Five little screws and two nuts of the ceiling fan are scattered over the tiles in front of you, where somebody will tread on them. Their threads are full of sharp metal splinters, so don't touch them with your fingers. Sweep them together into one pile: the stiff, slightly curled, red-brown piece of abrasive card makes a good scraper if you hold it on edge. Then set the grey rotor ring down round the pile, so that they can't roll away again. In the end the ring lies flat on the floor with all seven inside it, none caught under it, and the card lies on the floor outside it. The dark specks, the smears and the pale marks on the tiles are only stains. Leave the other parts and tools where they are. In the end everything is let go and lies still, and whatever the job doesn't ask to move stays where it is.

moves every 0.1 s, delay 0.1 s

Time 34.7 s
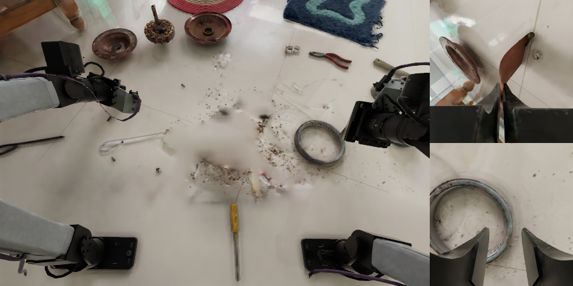C565 R594621315513581557598500478041 L413621358515575564469565431003

L478509439485482505497
L482509439485476503497
L485508437487472502497
L486508434489470502497
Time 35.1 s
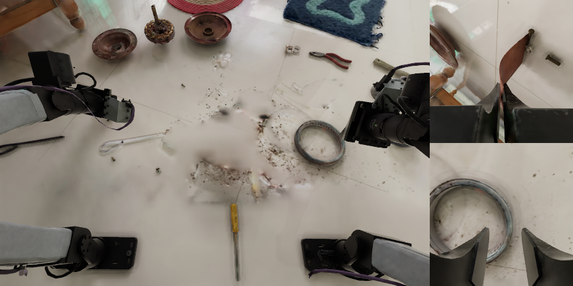C565 R594621315513581557598500478041 L407621345504579561479560423003

L490508432491469501498
L491508432491468501497
L493507434492466501497
L494507436492465501498
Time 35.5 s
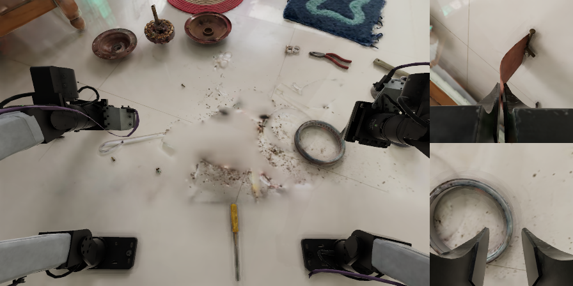C565 R594621315513581557598500478041 L406621333492580559497559419003

L496506437493465501498
L497506439493465501498
L499505442493464502498
L500503445493464502498
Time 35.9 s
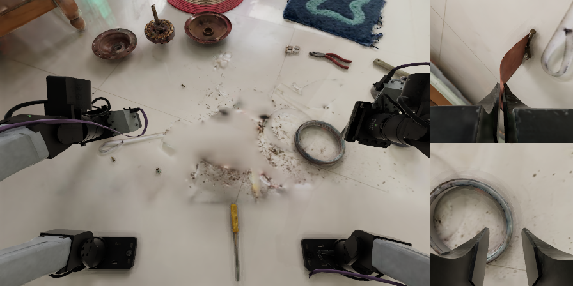C565 R594621315513581557598500478041 L408621321478581554521559422003

L501504446492464503498
L503505446491464503498
L505506448491464503498
L507505449491464503498
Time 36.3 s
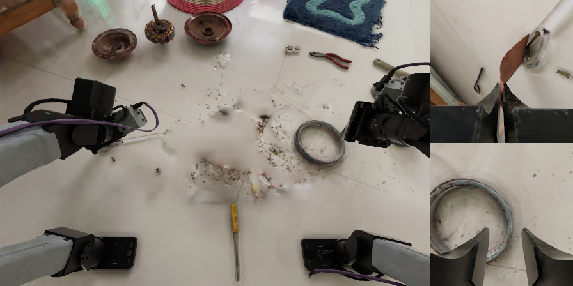C565 R594621315513581557598500478041 L412621313462581546547559434003

L510504448491464502498
L514504447491465502498
L519504447490465500498
L524505446489465499498
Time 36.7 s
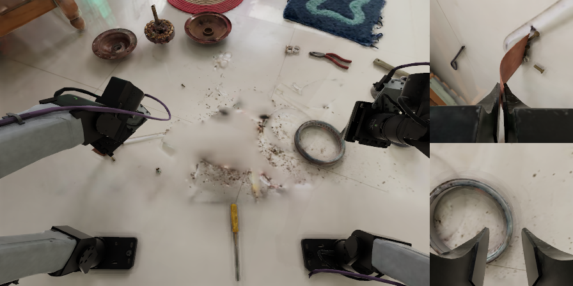C565 R594621315513581557598500478041 L417621307450580533564560452003

L529505447489465498498
L533505448489465497498
L539505451489466496498
L544504454490466496498
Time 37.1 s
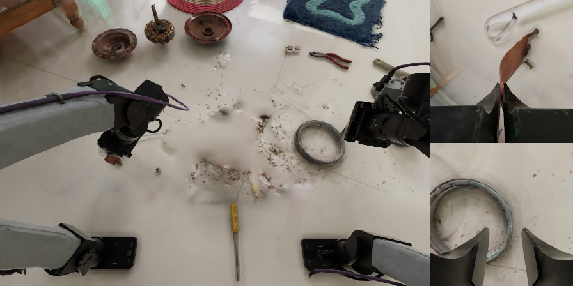C565 R594621315513581557598500478041 L425621302444580521574560469003

L549504458490471496498
L552504462491476496498
L553504465491479495497
L551503472493489496498
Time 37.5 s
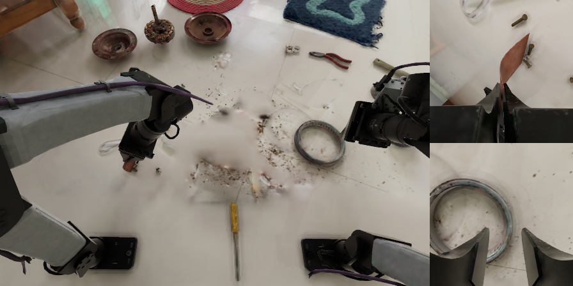C565 R594621315513581557598500478041 L439621296441580505579559485003

L550503478495497496497
L530482485499500496498
L510461493502499496497
L499458511501504499497
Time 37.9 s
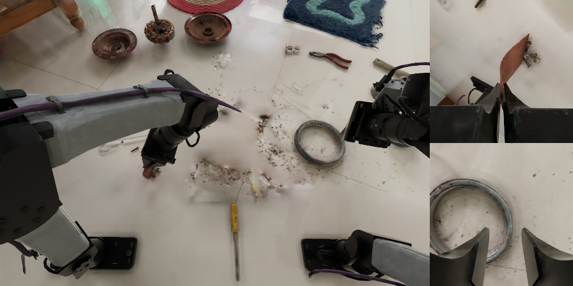C565 R594621315513581557598500478041 L451621293443582503580557483003

L493456524499511504497
L488460525495515508497
L486470527495519511497
L485480528495520513498
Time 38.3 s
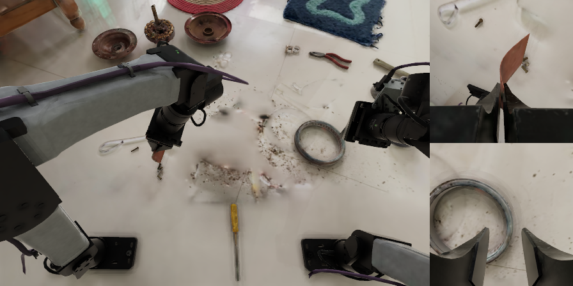C565 R594621315513581557598500478041 L458614303454588511586548482003

L485484532496523514497
L488483539497525513497
L491483544499526511497
L493484548500527511498
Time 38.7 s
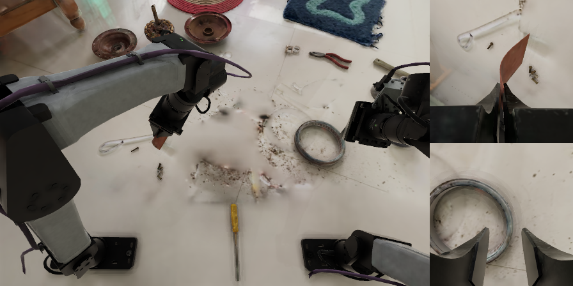C565 R594621315513581557598500478041 L458613314453587518579550465003

L493485548500528511497
L494486549500528511497
L496486549502528512497
L498486550504528512498
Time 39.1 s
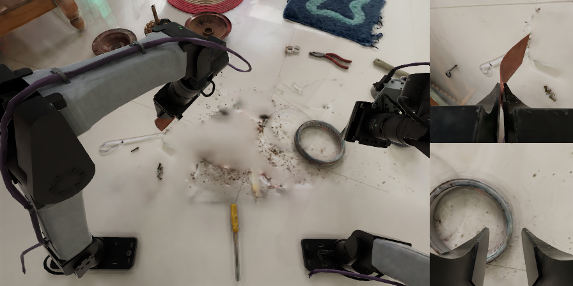C565 R594621315513581557598500478041 L460612328457586529568551447003

L499488549505529514498
L499490549506530515497
L500488549508529514498
L500486549509529513498
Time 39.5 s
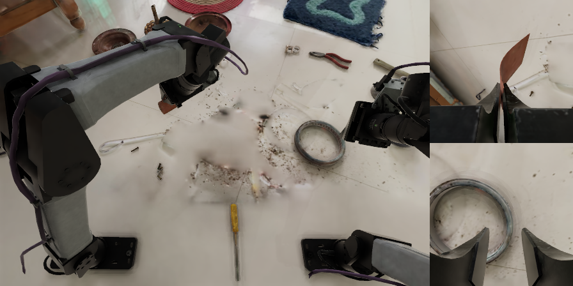C565 R594621315513581557598500478041 L462612341463582543548557433003

L502484546510528510498
L504479545511528507498
L506478545512528505498
L507476543513526504498
